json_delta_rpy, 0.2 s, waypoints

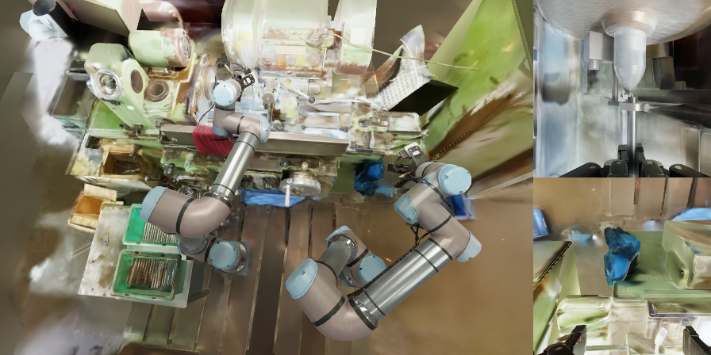R 376 -364 408, 46 2 -89, 1 100 3, 88. L 735 307 377, 71 0 -71, 71 0 71, 10. Camera -27 66 1363, 32 8 -95, 10 -99 -5

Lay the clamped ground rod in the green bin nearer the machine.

{"left": {"position": {"x": -3.7, "y": -1.0, "z": 15.1}, "rotation": {"roll": 0.0, "pitch": 0.1, "yaw": 0.0}, "grip": 0.00}}
